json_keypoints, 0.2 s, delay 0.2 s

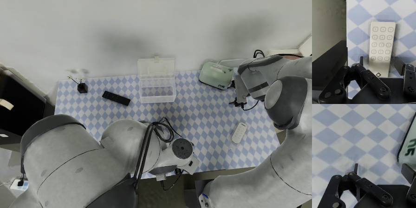R 507 -431 23, 20 32 -92, 98 -6 20, 88. L 179 -64 15, 1 -1 -100, 100 7 1, 66. Camera 74 35 950, 41 -4 -91, -9 -100 0
{"right": {"points": [482.7, -469.4, 133.9, 454.6, -427.4, 12.5, 559.9, -433.7, 33.6]}, "left": {"points": [177.6, -63.2, 134.5, 221.4, -60.7, 14.8, 135.6, -67.1, 14.2]}}

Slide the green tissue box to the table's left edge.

{"right": {"points": [481.5, -471.6, 135.0, 454.3, -430.3, 13.2, 559.4, -436.3, 35.2]}, "left": {"points": [177.5, -63.0, 134.5, 221.1, -60.6, 14.8, 135.8, -66.9, 14.2]}}
